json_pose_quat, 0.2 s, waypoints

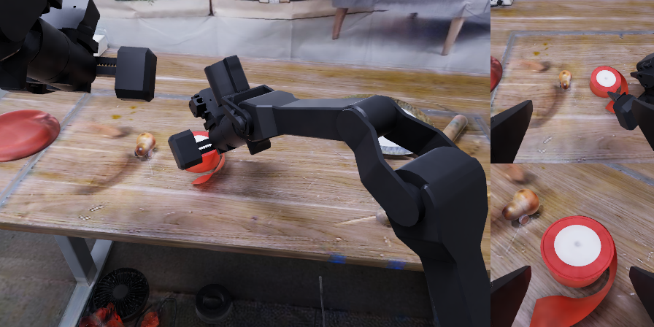R 476 121 78, 58 44 -69, 62 -79 1, 86. L 352 245 269, 75 0 -66, 0 -100 -1, 86. Camera -98 12 536, 75 5 -66, 9 -100 2
{"right": {"position": [0.476, 0.121, 0.078], "rotation": [0.124, -0.867, -0.302, -0.376], "gripper": 0.086}, "left": {"position": [0.352, 0.245, 0.269], "rotation": [0.002, -0.911, 0.002, -0.413], "gripper": 0.086}}

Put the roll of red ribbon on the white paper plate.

{"right": {"position": [0.476, 0.122, 0.072], "rotation": [0.125, -0.866, -0.305, -0.375]}}
